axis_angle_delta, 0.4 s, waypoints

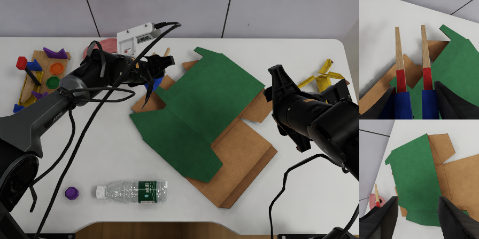R 277 -194 280, 57 10 -82, -73 -41 -55, 46. L 427 61 151, 47 -32 -82, 9 -91 41, 46. Camera -5 2 856, 39 -1 -92, 0 -100 1

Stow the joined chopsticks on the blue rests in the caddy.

right position: 0.6 0.1 0.2; rotation: 0.23 -0.95 -0.19 1.4; gripper: 4.6
left position: 2.3 5.8 -1.6; rotation: 0.94 0.20 -0.27 12.8; gripper: 4.4
